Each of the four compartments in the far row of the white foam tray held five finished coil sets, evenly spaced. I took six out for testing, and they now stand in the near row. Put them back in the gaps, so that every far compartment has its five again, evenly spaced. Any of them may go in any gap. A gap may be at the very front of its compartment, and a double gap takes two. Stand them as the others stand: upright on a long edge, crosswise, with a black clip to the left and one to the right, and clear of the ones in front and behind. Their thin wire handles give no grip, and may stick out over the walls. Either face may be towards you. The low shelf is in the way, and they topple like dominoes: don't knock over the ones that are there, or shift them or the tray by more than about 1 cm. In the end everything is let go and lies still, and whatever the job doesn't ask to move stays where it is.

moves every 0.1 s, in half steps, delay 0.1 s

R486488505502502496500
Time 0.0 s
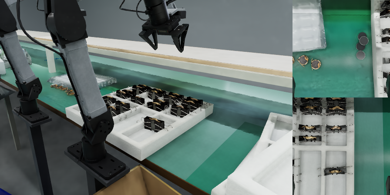C520 R517522424534584543576502435098 L419522514539585537575494434098

R473474512502504494500
R452468526505504492500
R439460535509506491500
R448462528511510491500
R448462526513514491500
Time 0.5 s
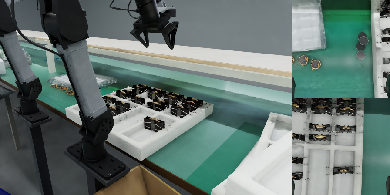C520 R507520431533583545579502438098 L419522514539585537575494434098

R445462530515514491500
R443462534515514491500
R447464536515516493500
R449468538513518493500
R457476541511516493500
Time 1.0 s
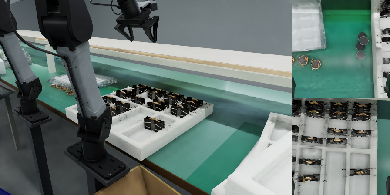C520 R495516439536580549579502439098 L419522514539585537575494434098

R476484530508516495500
R482484521506516496500
R480478518508514495500
R478476520508510495500
R483478517508510497500
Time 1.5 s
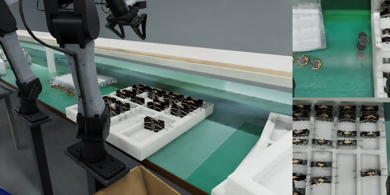C520 R487515446539578549577502436098 L419522514539585537575494434098

R487480513506508496500
R491482509506506496500
R491486507506506496500
R489486507504504496500
R487488509504504498500
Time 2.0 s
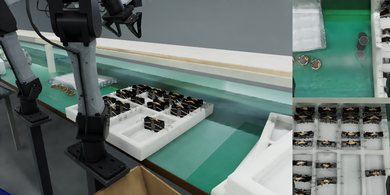C520 R483514448540578549576502435098 L419522514539585537575494434098

R489488511
R493488507504504498500
R498488504504504496500
R502488502504504496500
R502488500504504496500
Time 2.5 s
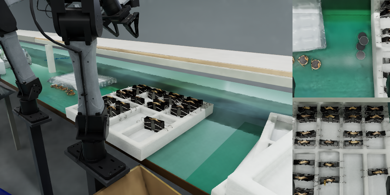C520 R481514450540578549576502435098 L419522514539585537575494434098

R502488500
R502488500
R502490500
R500496500
hold
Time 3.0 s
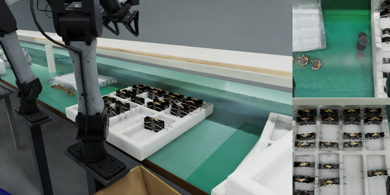C520 R481512450542576549575502434098 L419522514539585537575494434098

hold
hold
hold
R488518499
R478536496
R462558495
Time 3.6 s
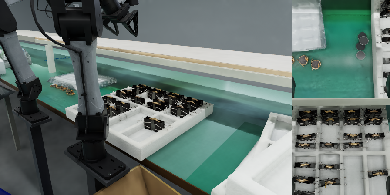C520 R479515450541576550575502434098 L419522514539585537575494434098

R454564494502502498500
R458558495506504496500
R460558495508506495500
R460560495511508493500
R458564495511508493500
